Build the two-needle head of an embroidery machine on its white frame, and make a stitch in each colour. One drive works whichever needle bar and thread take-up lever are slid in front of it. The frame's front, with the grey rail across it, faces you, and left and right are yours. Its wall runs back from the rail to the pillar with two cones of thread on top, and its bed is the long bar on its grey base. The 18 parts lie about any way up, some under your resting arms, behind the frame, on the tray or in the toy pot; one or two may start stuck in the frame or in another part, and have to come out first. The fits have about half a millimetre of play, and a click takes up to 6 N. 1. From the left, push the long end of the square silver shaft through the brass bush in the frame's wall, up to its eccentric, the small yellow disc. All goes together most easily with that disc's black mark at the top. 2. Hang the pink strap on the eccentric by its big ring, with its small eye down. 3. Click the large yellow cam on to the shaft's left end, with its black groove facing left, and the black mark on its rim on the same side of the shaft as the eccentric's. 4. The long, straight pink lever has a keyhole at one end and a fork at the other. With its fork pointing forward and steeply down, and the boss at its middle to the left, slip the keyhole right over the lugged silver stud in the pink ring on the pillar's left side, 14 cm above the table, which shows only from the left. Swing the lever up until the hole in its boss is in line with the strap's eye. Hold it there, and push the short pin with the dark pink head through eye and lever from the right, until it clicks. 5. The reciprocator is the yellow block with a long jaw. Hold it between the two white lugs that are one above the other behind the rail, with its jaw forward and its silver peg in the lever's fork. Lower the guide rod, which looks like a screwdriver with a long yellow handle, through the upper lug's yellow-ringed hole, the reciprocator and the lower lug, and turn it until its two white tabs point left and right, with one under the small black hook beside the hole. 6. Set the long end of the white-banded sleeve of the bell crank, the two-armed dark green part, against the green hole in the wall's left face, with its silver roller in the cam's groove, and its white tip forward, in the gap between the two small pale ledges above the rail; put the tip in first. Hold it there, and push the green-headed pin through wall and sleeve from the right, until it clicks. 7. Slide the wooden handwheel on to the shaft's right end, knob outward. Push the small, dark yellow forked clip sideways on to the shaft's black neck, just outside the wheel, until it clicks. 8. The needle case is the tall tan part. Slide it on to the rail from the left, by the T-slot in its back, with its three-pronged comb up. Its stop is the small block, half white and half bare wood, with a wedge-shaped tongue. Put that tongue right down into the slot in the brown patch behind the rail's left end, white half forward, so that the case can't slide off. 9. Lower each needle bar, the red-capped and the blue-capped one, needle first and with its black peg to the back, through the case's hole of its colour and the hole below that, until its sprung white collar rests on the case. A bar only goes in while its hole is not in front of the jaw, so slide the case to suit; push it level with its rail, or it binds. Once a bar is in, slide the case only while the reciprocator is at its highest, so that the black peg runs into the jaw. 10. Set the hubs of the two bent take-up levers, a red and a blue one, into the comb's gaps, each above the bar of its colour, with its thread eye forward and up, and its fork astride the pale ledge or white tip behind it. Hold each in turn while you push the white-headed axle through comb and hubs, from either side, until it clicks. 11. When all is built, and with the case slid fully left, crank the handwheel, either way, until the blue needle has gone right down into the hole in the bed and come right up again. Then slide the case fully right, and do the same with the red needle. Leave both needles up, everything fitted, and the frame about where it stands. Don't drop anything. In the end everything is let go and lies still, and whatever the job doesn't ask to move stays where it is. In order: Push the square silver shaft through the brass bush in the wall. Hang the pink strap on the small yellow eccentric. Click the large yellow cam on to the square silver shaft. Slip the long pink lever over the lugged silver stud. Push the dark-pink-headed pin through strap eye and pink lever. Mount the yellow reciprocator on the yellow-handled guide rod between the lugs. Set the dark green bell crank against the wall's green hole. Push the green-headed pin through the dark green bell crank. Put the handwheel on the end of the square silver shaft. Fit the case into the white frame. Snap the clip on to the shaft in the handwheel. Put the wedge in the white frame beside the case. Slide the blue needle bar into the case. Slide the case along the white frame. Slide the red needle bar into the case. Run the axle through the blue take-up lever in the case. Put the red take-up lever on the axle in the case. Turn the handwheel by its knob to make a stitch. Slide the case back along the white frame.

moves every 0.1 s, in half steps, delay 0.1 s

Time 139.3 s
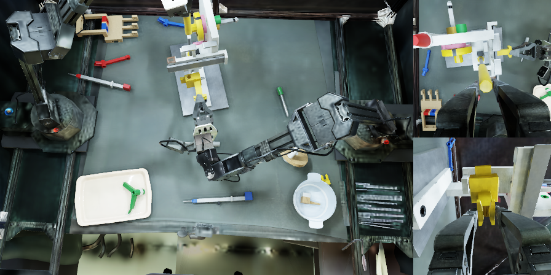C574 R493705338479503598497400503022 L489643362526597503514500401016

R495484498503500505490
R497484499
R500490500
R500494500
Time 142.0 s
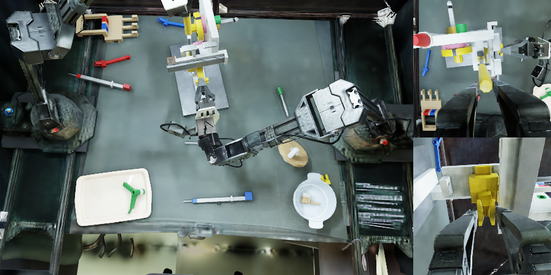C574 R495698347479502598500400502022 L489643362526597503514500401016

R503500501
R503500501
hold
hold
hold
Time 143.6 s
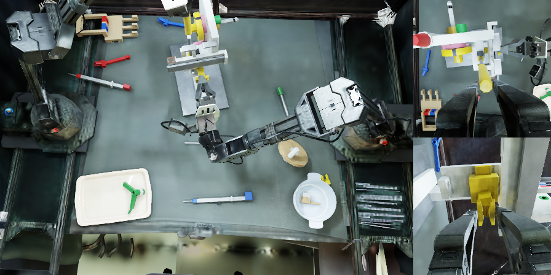C574 R495698349479501598500400501022 L489643362526597503514500401016

hold
hold
L502502499
L501504502
L499506503
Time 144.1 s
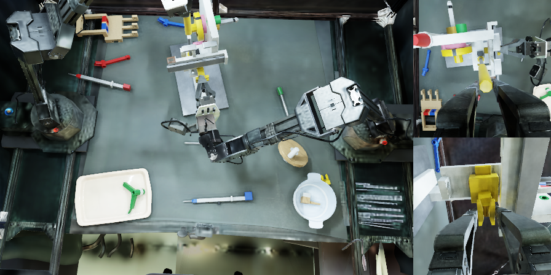C574 R495698349479501598501400501022 L489643362525597503514500401016

L501506502
L501506502
L501506502
L500506500
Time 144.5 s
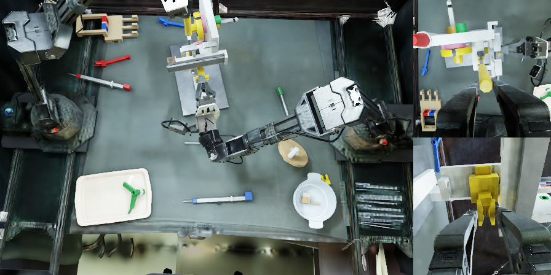C574 R495698349479501598501400501022 L489644362525597503514499401016

L500506500
L500508500
L500510500
L500508500
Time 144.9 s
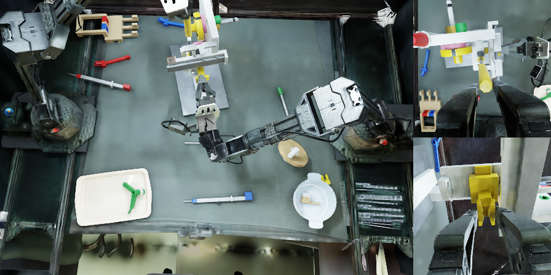C574 R495698349479501598501400501022 L489645362526597503514500401016

L503506501
hold
hold
L501516502
L501530502
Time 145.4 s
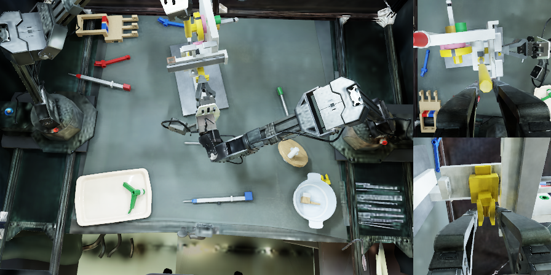C574 R495698349479501598501400501022 L489646362526597503514500401016

L500540500
L500542500
L502544499
L500544500
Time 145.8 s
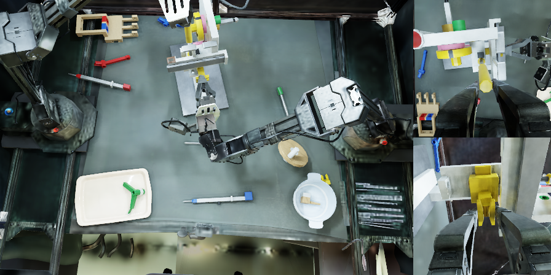C574 R495698349479501598501400501022 L489654362525597503514499401016

L502542499
L500538500
L503530501
L502524499
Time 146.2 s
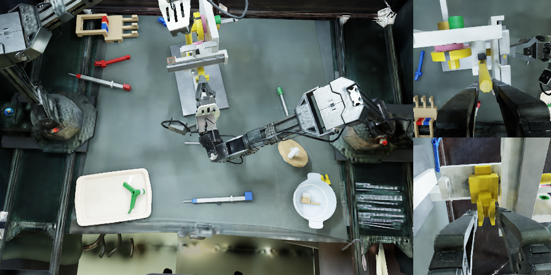C574 R495698349479501598501400501022 L489659362526597503514500401016

L502522499
L501518502
L500516500
L502512499
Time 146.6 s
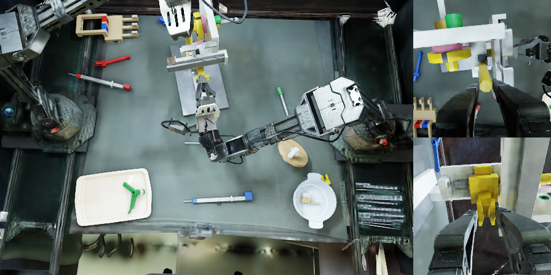C574 R495698349479501598501400501022 L489663362526597503514500401016

L502510499
L503510501
L503510501
L502510499
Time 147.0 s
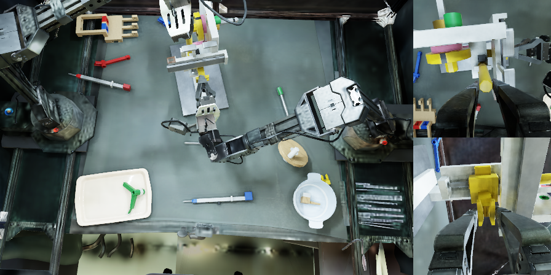C574 R495698349479501598501400501022 L489664362526597503514499401016

L502510499
L502512499
L502510499
L501508502
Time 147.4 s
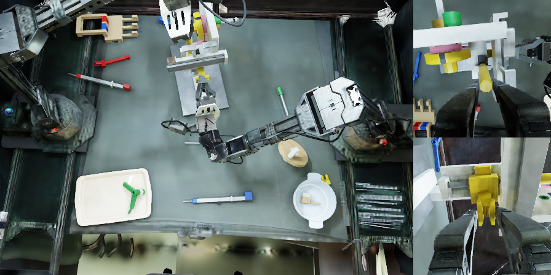C574 R495698349479501598501400501022 L489665362526597503514500401016

L501504502
hold
L503504501
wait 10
L500506500
L502508499499502503490
L502510499
L500510500
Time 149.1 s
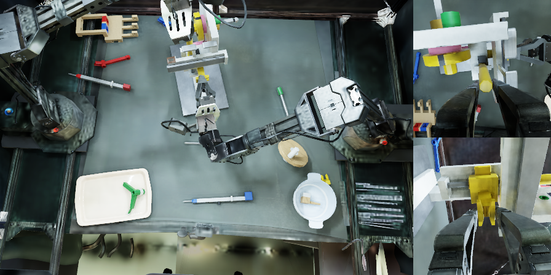C574 R495698349479501598501400501022 L489667362525597503513500401016

L498506501
L498506501
L499508498
L500506500
L500504500
L500504500
L500504500
hold
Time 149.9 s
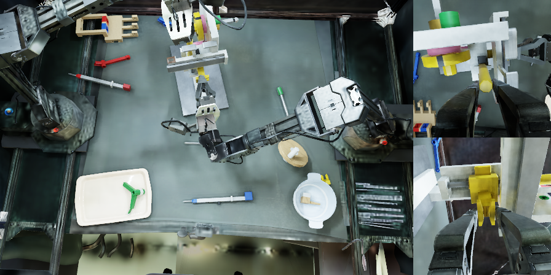C574 R495698349479501598501400501022 L489667362525597503513499401016

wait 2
R500500500500500500515 L499502498500516500490
R500500500500500500515 L500500500502530499490
R503498489500500500512 L500500500500540500490
R505500475 L500500500500540500490
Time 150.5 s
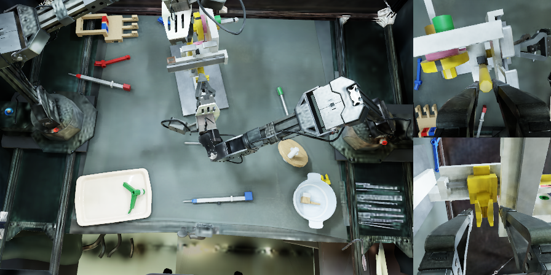C574 R495698350479501598501400501034 L489667362526597500500500400016

R505500475 L500500500498526501490
R503502467 L500502500498518501490
R504502464 L500502500498516501490
R504500464 L499500498498514501490
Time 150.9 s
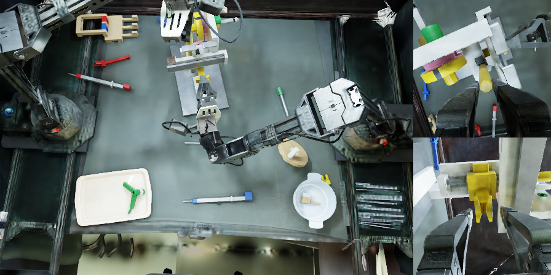C574 R496698348480501598501400501035 L489667362526597496483500401016

R502502465 L500502500498512501490
R501502468 L500502500498512501490
R502502470 L500502500499512503490
R500500470 L500500500499510503490
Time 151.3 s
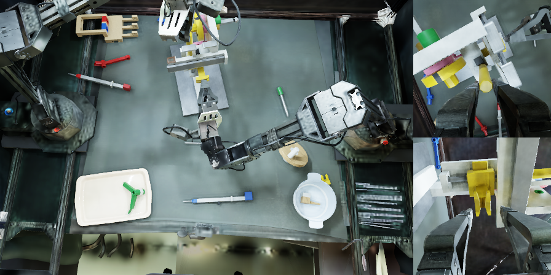C574 R497697344480501598501400501035 L489667362525597494475500403016

R501504477 L500500500498522501490
R500502482 L500502500498534501490
R499504485 L499502498498540501490
R500502487 L499500498498542501490
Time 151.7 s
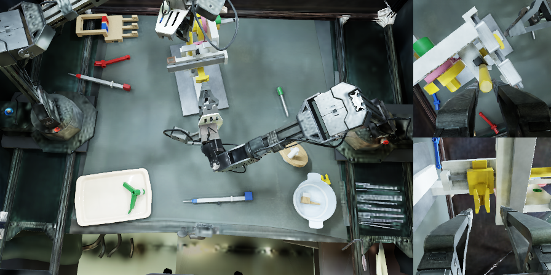C574 R497697343480501598501400501035 L489667362523597489457500410016

R500502487 L500502500499542503490
R498502488 L499502498499542503490
R498500492 L498502501499542503490
R498502496 L500500500498542501490
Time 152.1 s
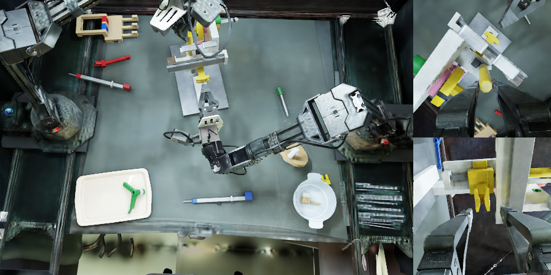C574 R497697341479501598501400501035 L489667362519597483435500424016

L499500498498542501490
L499500498500542500490
L498502501501544502490
L498502501499544503490
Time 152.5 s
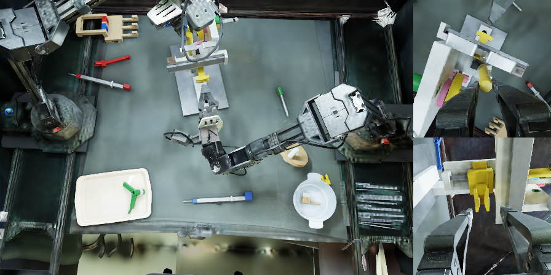C574 R497697341479501598501400501035 L489667361514597479417500445016

L500502500499544503490
L498502501499542503490
L498502501499542503490
L498500501501542502490
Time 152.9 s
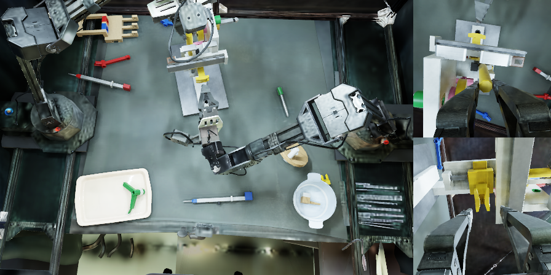C574 R497697341479501598501400501035 L489667361509597476406500466016

L498502501499528503490
L498500501500512500490
hold
hold
